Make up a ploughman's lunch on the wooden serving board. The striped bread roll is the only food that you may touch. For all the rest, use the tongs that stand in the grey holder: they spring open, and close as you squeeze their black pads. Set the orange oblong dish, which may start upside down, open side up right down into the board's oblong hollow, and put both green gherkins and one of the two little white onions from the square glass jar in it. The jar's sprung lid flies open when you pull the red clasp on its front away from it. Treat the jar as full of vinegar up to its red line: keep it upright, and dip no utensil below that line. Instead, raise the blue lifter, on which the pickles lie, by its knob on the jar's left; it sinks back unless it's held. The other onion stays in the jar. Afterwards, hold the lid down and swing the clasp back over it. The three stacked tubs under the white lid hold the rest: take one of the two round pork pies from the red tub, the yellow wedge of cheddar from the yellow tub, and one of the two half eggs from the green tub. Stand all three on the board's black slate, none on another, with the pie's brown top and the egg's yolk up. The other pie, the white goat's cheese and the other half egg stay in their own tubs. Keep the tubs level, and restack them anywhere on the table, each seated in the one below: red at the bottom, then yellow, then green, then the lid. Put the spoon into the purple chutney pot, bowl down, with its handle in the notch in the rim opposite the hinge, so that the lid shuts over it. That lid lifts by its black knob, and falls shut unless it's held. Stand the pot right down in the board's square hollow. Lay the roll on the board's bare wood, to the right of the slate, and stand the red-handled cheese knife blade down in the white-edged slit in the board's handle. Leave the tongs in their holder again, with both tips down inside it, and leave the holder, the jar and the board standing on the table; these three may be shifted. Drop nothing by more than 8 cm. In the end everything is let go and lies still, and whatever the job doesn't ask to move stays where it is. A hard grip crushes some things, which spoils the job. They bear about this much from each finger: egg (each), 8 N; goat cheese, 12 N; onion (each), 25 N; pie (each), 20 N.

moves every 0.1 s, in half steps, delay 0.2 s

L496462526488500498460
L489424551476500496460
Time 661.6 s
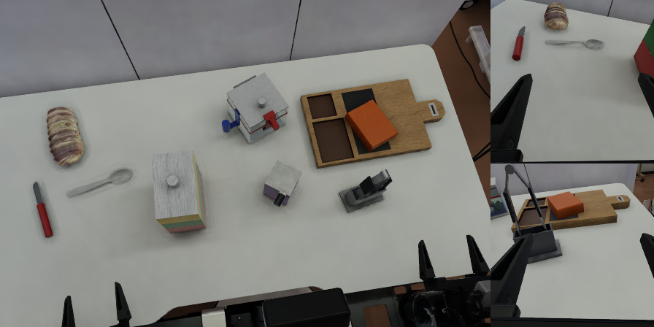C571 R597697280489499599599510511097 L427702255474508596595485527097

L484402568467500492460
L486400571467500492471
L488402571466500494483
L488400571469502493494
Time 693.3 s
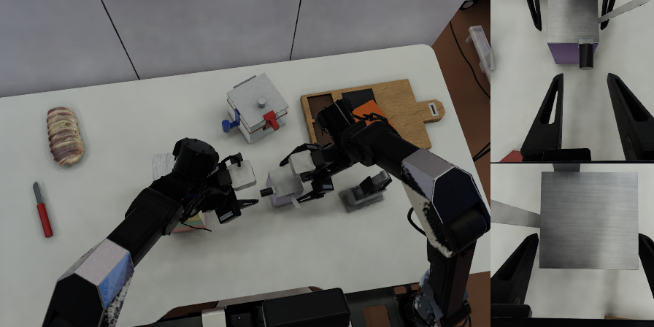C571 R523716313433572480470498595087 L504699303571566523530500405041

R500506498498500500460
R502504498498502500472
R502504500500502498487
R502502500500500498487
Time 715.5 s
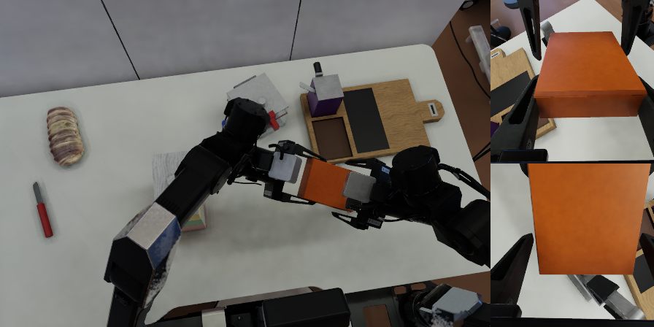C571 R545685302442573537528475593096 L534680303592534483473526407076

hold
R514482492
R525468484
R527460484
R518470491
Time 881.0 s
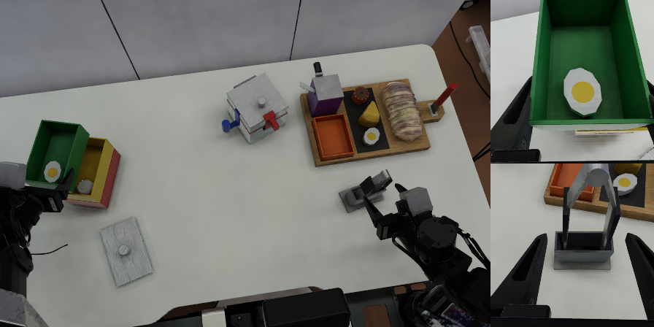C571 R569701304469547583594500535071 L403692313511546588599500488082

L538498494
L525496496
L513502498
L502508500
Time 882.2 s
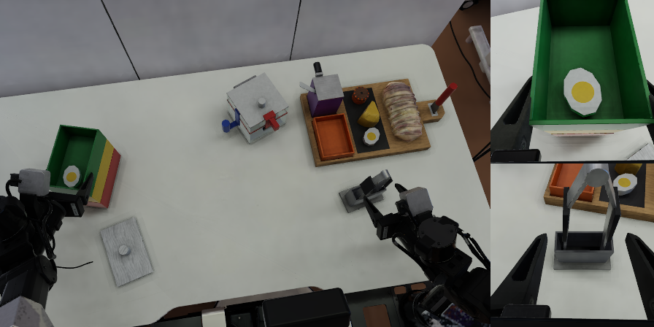C571 R569701304469547583594500535071 L411695312510544589599501488082

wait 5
R498512512498498502500 L500502500500500500516
R494524523496498501500 L500502500500500500516
R497534532494502499500 L500502500500500500513
R495540532495502495500
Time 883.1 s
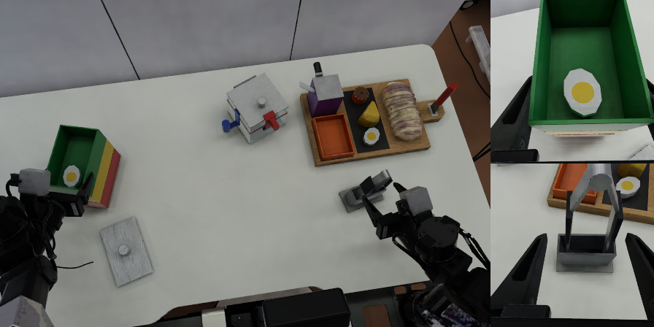C571 R568700305467545583593502537071 L411695312510544589599502488089

R496532522495502495500 L499474484
R498526512494500497500 L497448469498498500500
R497516506 L496430465
R499510504496500497471 L510442455498488502500
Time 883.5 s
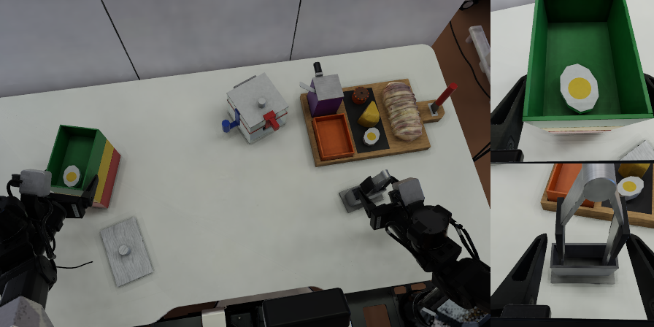C571 R567705310468546583593501536071 L411695310512546588599499487097

R500508502496500497471 L526470442490478500500
R500504502498500500483 L529480452492484501500
L539488452490486500500
L540502444484476497500
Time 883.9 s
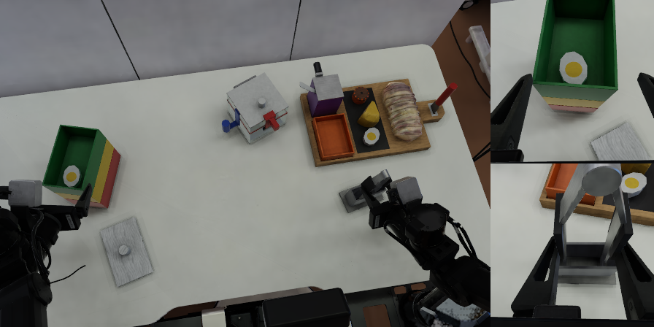C571 R567706310468547582593501536046 L413687302503550587600500497097

L538496458490486498500
L537506460492490499460
L534528453486480498460
L538528454488486498467
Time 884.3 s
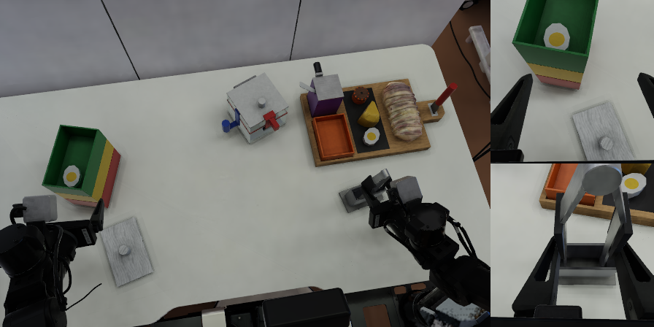C571 R567706311468547582593502536046 L419687293492557582599498511090

L537534460492490499486
L531548461490486498495
L533556459488490498500
R500478500 L533554461490490498500
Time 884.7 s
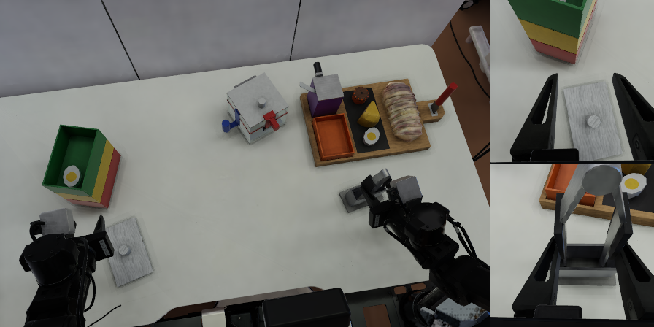C571 R567706311468547582593502536046 L424694285483564575597498525050

R500456500 L529556460490490498500
R500442500 L530554465490492498500
R499444504510502504500 L521536475492496499500
R499450504510502504500 L515530484494500501500
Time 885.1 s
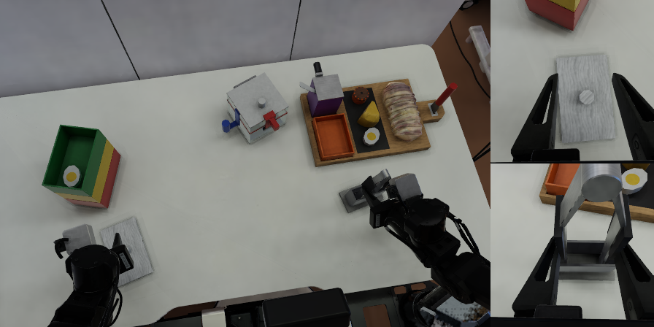C571 R567704310469552580593501536046 L430705278477569568594498535050

R500458500 L508530489494496501500
R500458502 L508532491494496501500
R500460502506500503500 L507526495
R502466502 L505522495498498500500
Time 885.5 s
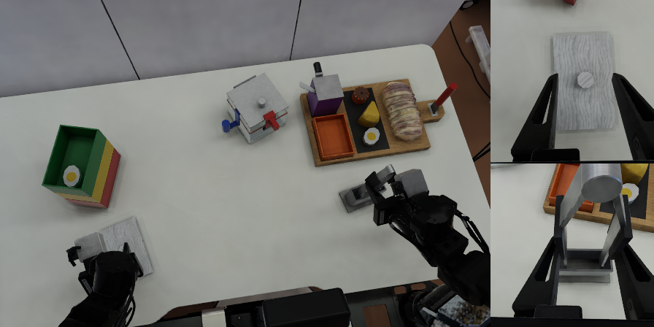C571 R567698310469551580593501536045 L432711275475572564593499537050

R502470502 L503518494
R502472502506502503500 L503514494498496500500
R502472502 L503514494
R502474502 L503516496
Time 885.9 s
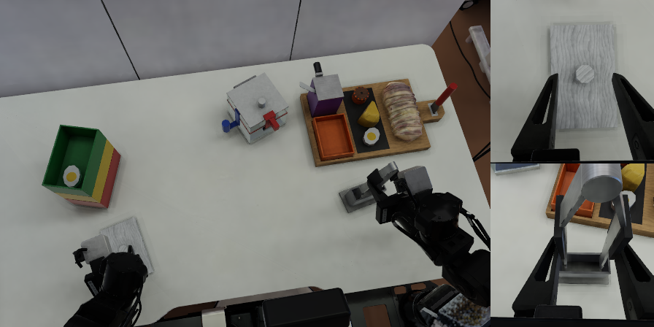C571 R567694310468550580593501536045 L433715274474573563592499539050

R500476500 L501512496498498500500
R502482500 L500506498
R502486500
R502488502
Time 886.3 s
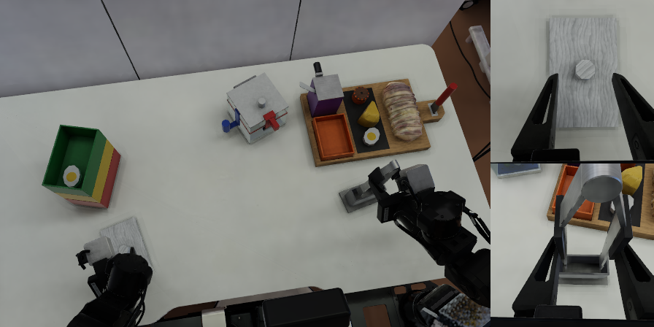C571 R567692311468550581593501536045 L434717274474574562592499540050

R502488502
R502488500
R502490500
R500492502
R500496502
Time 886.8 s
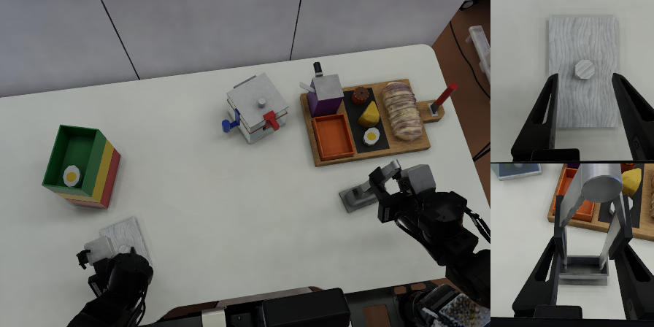C571 R567691310468549581593501536045 L434717274473574562591499540050

hold
hold
hold
L499518508
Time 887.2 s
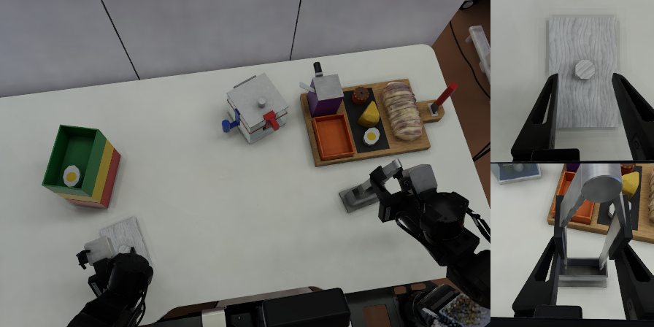C571 R567690311468548582593501536045 L434717274473574562591499541050

L497534516500502500500
L493548515
L490548510
L493536505
L494522501
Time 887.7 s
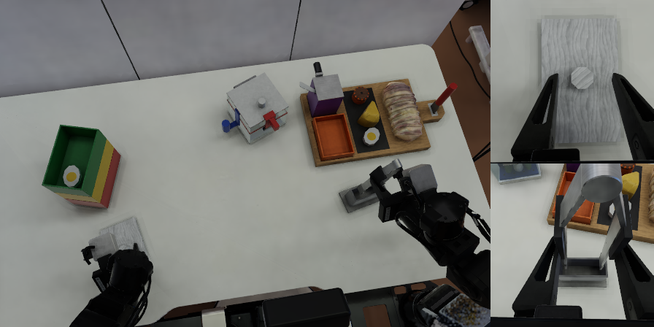C571 R567690311468548582593501536045 L434723277474573563592499539050

L498508502498500500460
L498504500500500500460
L498502500500500500472
L500500500500500500489
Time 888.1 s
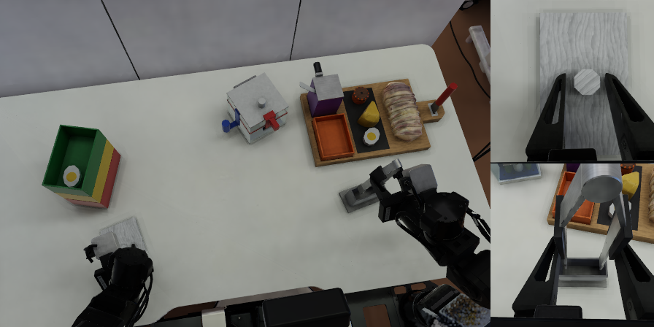C571 R567690311468548582593501536045 L433727277474574562592499540028

L500500500500500500489
L500500500500500500489
L500466500
L500430500
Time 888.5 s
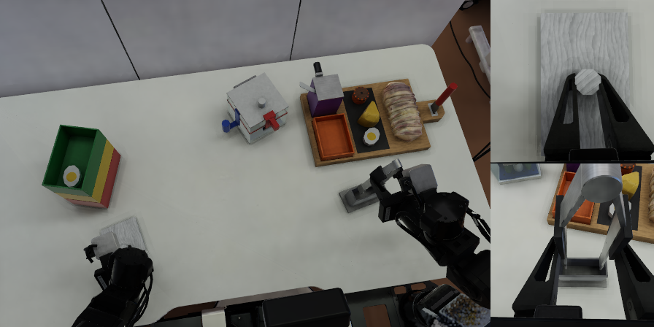C571 R567690311468548582593501536045 L433727277474574562592499540020

L501438504
L502464511509500497490
L502492502
hold
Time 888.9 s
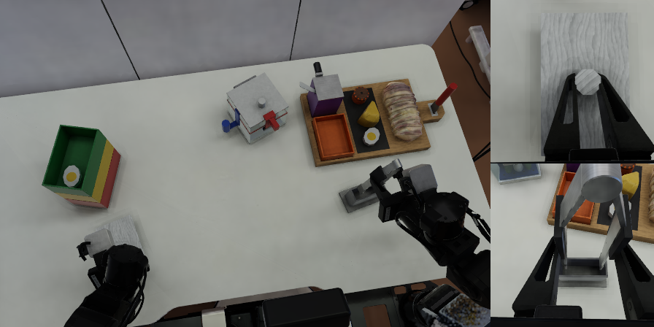C571 R567690311468548582593501536045 L433719277473574562592500540020

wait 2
L500452510500504500490
L499406520500508500490
L498370536507508497490
L496366536509506497490
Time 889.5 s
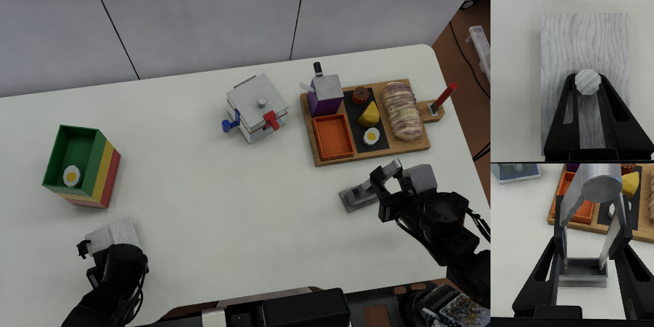C571 R567690311468548582593501536045 L433715277474576560593502537020

L495372540506508499490
L496376546504512499490
L493412562502516498490
L490446571502518498490
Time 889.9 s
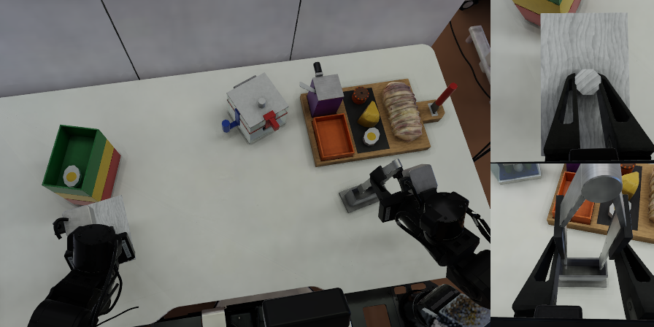C571 R567690311468548582593501536045 L433691283480574564595500530020

L487466573500518500490
L490480549500510500490
L489490551502512500490
L491496563502520500490
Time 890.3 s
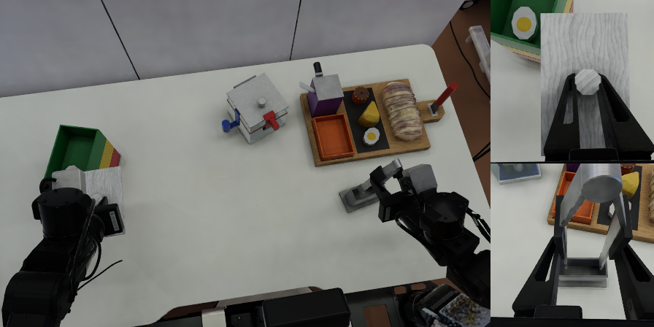C571 R567690311468548582593501536045 L432680295489574566599500517020

L488496581502522500490
L490500557500512500490
L489500551502512500490
L493496552502516500490
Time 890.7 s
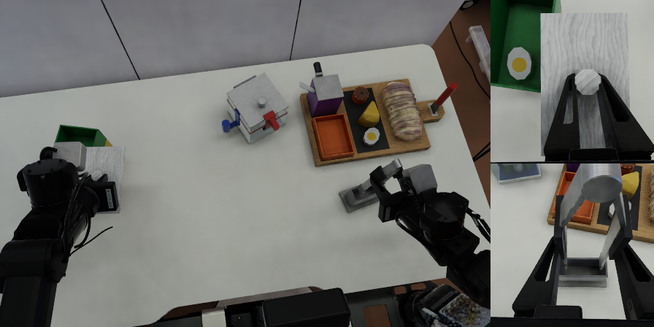C571 R567690311468548582593501536045 L431680306498574567600500503020

L491496555502514500490
L492502547500512500490
L492500535500510500490
L493498527500508500490
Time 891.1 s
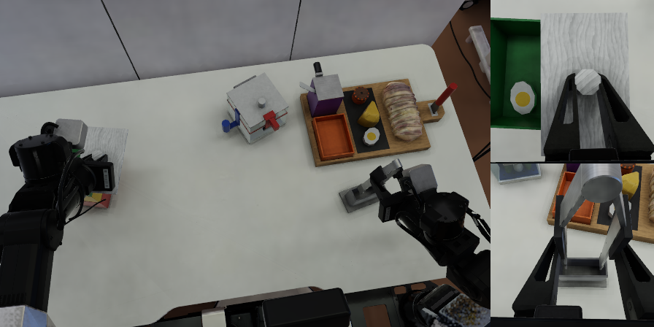C571 R567690311468548582593501536045 L431679316505574567600501493020

L490502512
L488506500
L487508494
L487508492
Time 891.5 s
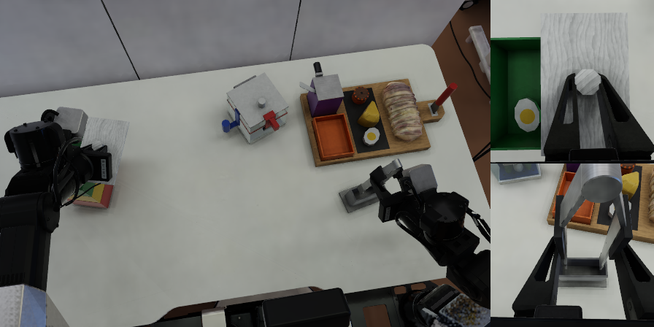C571 R567690311468548582593501536045 L430680319508574567599500488020

L487504492
L489500492
L492498497
L496496499
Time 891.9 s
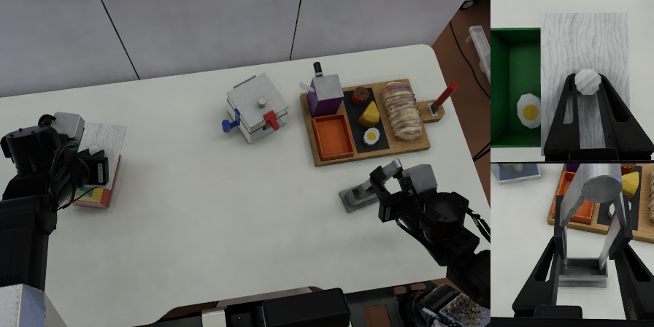C571 R567690311468548582593501536045 L428682318508575566599500488020

L498494500
L498494500
L498494500
L498494500
L498496500
hold
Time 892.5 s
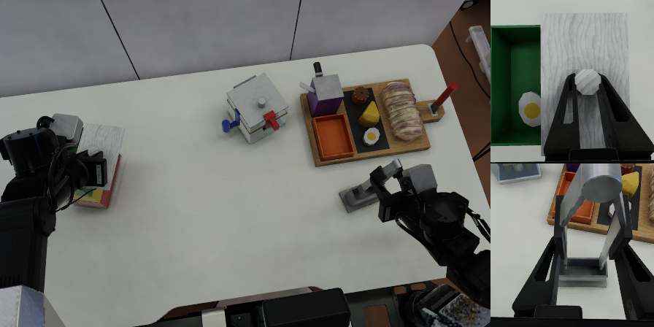C571 R567690311468548582593501536045 L427682318508575566599500488020

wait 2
L469504503
L444508505
L446510505
L456512507
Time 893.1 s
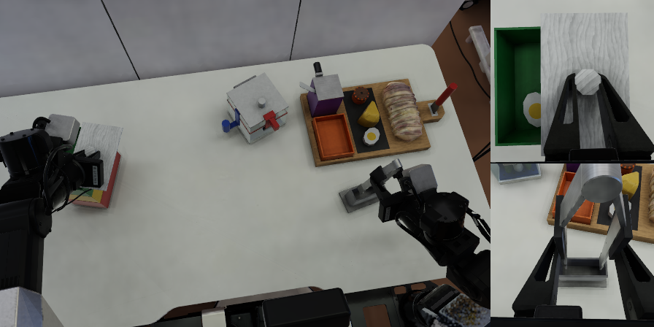C571 R567690311468548582593501536045 L424682318509573567599501486020

L461510505498500498490
L459510505
L465510504
L477508504
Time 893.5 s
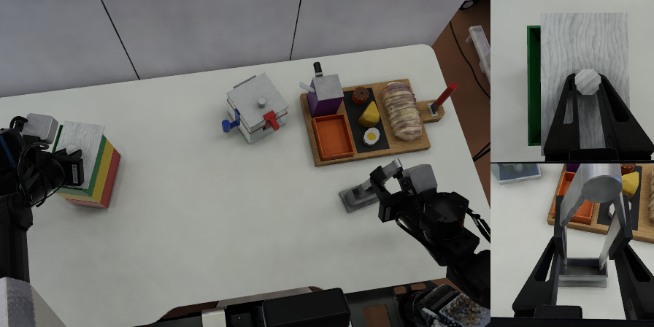C571 R567690311468548582593501536045 L416683319508573568599501487020

L487512502
L496518501
L500520500
L500520500
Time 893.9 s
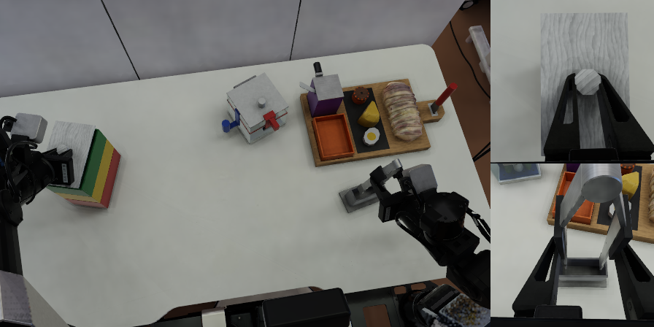C571 R567690311468548582593501536045 L412684319508573568599500488020

L500520500
L500518500
L500512500
L500504500
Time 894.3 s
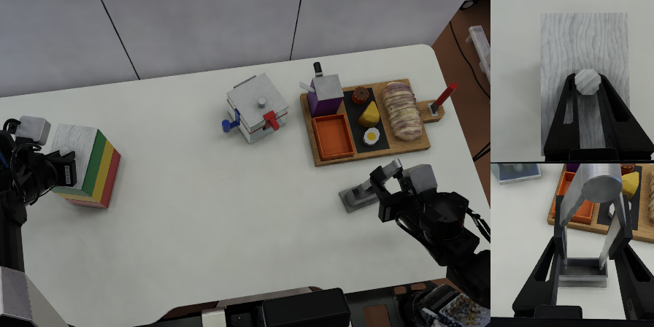C571 R567690311468548582593501536045 L412687319508574567599500488020

L500504500
L500506500
L500506500
L500504500
L500504500
hold
L500502498500500500527
L500502498500500500527
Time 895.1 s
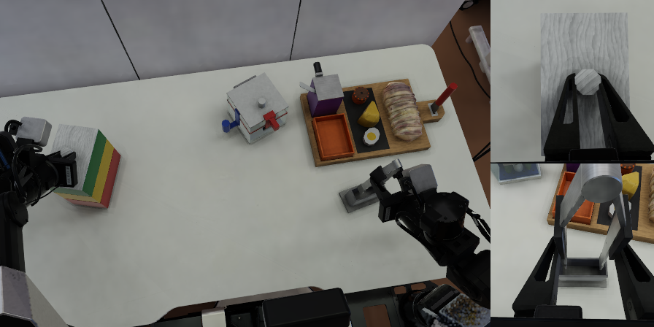C571 R567690311468548582593501536045 L412688319508573567599500488020

L500502500500500500520
hold
hold
hold
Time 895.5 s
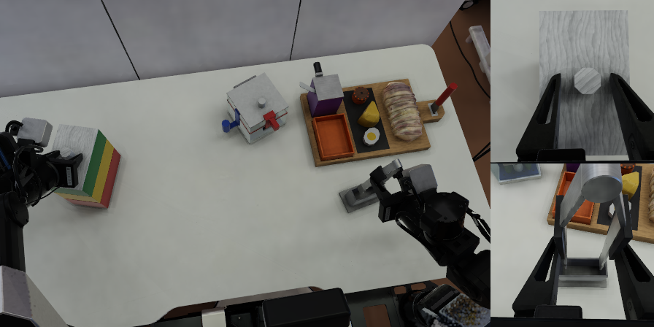C571 R567690311468548582593501536045 L412688319509574567599500488046

hold
L512462490
L524424480502498498500
L547438496508498501500
L569474512510498502500
L584508517506500499500
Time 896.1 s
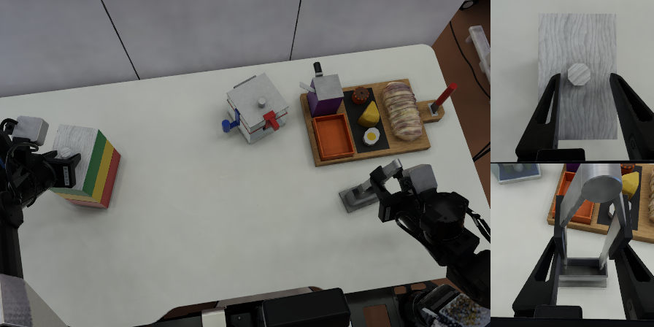C571 R567690311468548582593501536045 L414681317508573568599500489046

L561516512
L561510511504502499500
L566508515506498499500
L584512517506502499500
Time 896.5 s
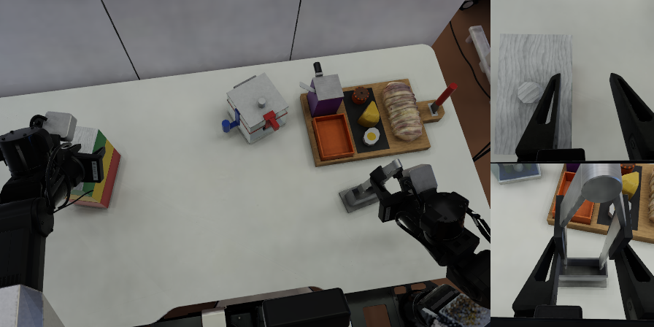C571 R567690311468548582593501536045 L426681320506571571600500491046

L563510511
L561510511504502501460
L566510515504498501460
L584514519504502499468
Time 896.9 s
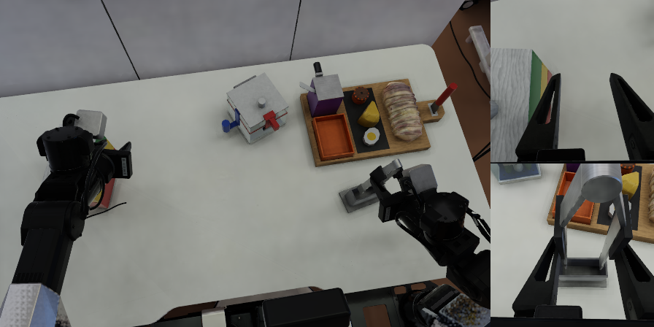C571 R567690311468548582593501536045 L437683323505568573600500492039

L563512513502502498488
L560516514502500498500
L568514518504498499500
L582518518504502501500
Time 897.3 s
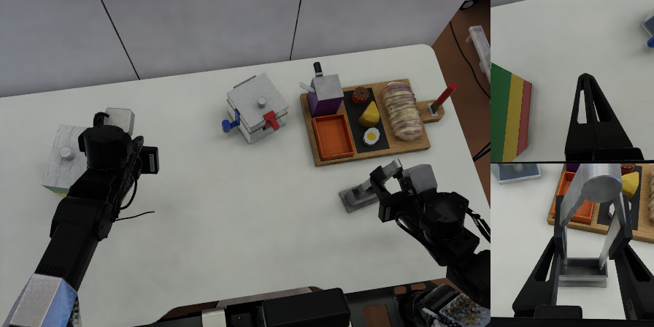C571 R567690311468548582593501536045 L449684326504565576600500494000

L563518513
L561514512502500498500
L568512518506498499500
L584514520506500499500
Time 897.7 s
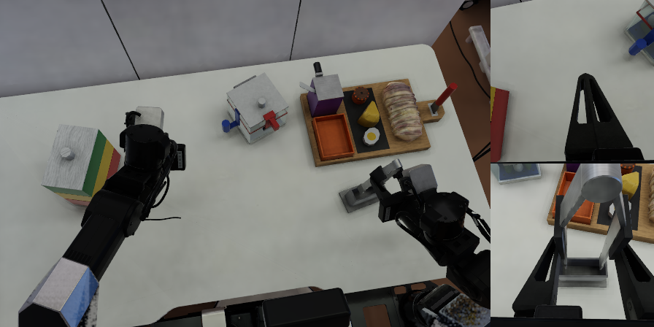C571 R567690311468548582593501536045 L460687329503563577600501496000

L563514513
L560512514504500501500
L568510518506498499500
L584512519506500499500
